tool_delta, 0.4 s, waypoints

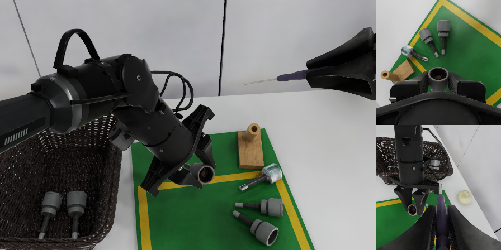R 147 259 343, -81 47 35, 23 -28 93, 10. L 19 467 365, 47 87 12, -58 41 -71, 30. Camera 583, 0 71 71, 100 0 0

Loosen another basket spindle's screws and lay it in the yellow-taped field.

R511497495499504498490 L503507531484489539470
